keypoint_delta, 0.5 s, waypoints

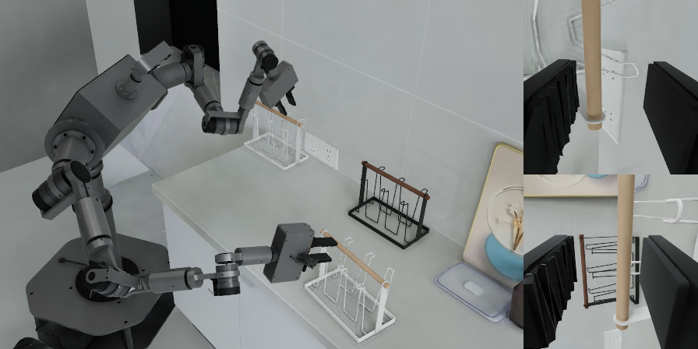R 167 1005 1131, 84 31 44, -26 95 -18, 38. L 91 983 1864, 32 88 35, 67 -47 57, 38. Camera 1213, 0 56 83, 100 0 0

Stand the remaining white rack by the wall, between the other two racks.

R530530527497504502499496505 L500500500497502497503498503
